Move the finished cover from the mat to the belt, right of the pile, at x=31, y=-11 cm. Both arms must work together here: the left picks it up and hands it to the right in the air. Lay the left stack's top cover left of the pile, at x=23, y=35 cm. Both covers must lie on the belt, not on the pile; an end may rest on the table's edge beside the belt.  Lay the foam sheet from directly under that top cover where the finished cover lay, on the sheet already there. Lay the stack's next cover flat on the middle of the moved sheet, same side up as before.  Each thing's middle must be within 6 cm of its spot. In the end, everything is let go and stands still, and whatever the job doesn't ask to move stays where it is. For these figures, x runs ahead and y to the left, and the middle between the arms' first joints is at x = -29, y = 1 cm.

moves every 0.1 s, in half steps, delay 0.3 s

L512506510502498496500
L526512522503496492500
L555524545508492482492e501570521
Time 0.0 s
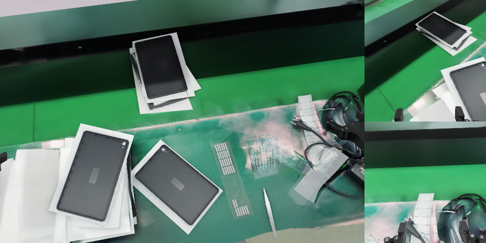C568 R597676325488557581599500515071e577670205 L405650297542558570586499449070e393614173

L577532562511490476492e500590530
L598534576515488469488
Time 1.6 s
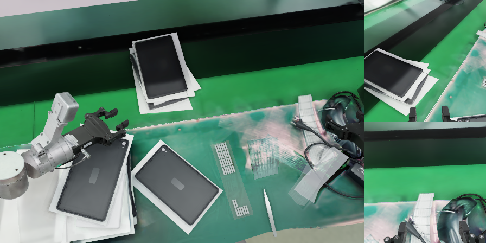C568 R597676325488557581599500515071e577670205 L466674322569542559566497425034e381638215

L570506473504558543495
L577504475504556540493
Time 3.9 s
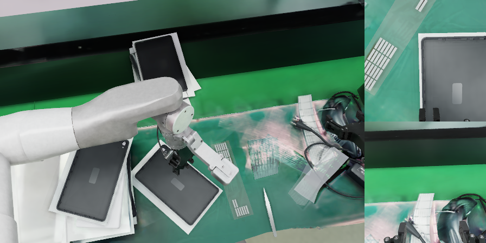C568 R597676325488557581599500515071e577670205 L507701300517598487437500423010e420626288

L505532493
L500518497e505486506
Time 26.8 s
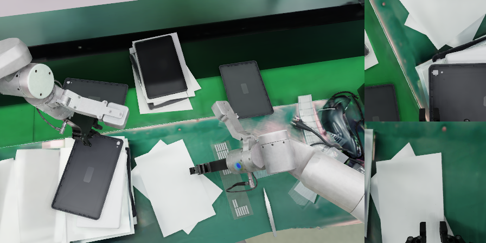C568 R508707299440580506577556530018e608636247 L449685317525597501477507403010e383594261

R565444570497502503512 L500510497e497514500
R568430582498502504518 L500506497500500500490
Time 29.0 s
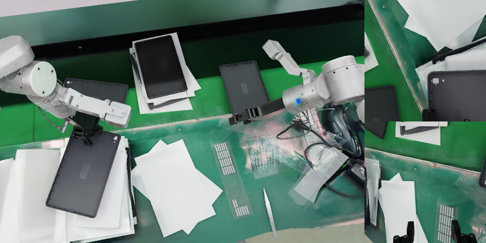C568 R535684325436577501574561528050e611616256 L449682317524597500477506403002e383595261

L565502491496472501499
L590504488496460501499
L607512483496454504499
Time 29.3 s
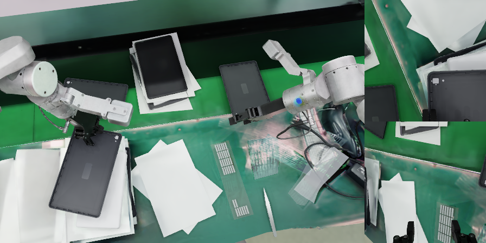C568 R534684325436577501574561528050e611616256 L451682317524597501482505402002e384595262

L617518482496450504499
L607548480494458503499e557588564
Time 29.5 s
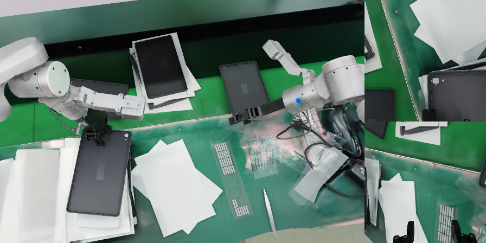C568 R534684325436577501574562528050e611616256 L455682317524597502491504400002e385594264

L591574478494466500499e557596553
L562602478493476498499
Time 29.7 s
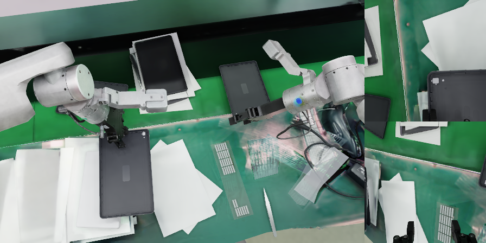C568 R534684325436577501574562528050e611616256 L468683316522597506515503401001e391597272

L542614483496486501499
L519600485496494501499
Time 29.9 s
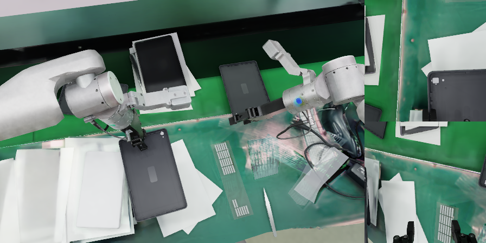C568 R534684325436577501574562528050e611616256 L478687315520598509530502405002e396605278

L508574488
L502544496e514494512
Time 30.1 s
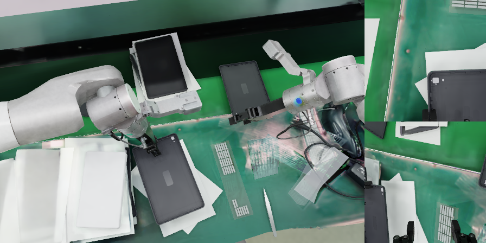C568 R534684325436577501574562528050e611616256 L483697314520598509537502407002e400612281

L502530496e515482513
L498510504
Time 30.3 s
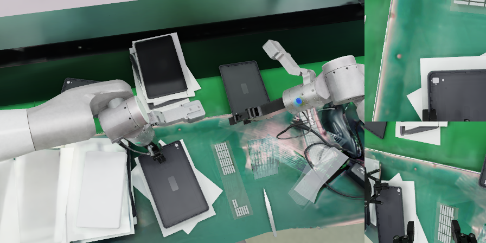C568 R534684325436577501574562528050e611616256 L485706313519598509539501408002e403617282

L500504503
hold
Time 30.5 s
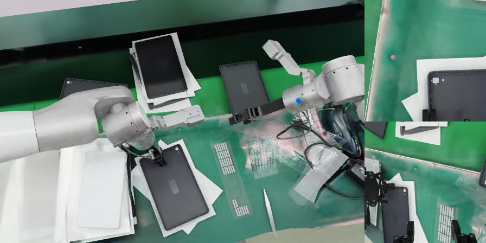C568 R534684325436577501574562528050e611616256 L485710312520598508539499408002e404617283

hold
hold
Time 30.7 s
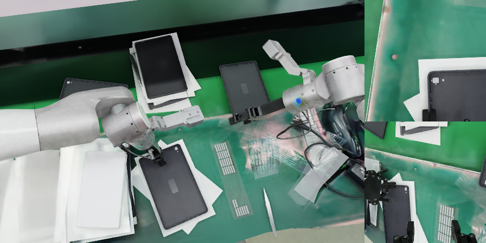C568 R534684325436577501574562528050e611616256 L485711313519598508539500408002e405616283

hold
hold
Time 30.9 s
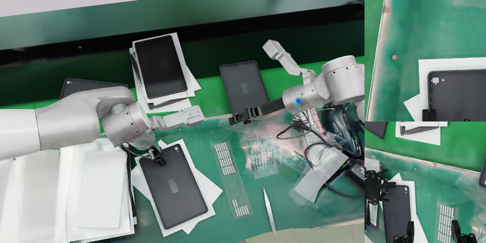C568 R534684325436577501574562528050e611616256 L485711313519598508539500408002e405616283

hold
hold
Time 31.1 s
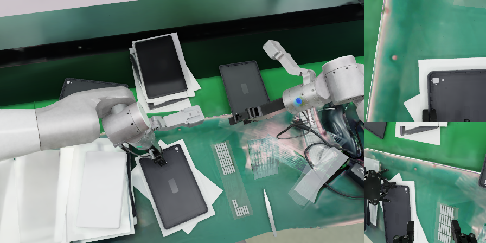C568 R534684325436577501574562528050e611616256 L485711313519598508538500408002e405616283

hold
L500498500500500500514
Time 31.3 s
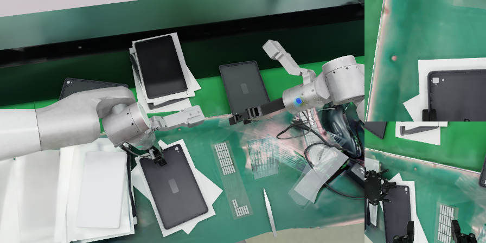C568 R534684325436577501574562528050e611616256 L485711313519598508538500408002e405616284

L500494500500500500508
L500476500500500500506
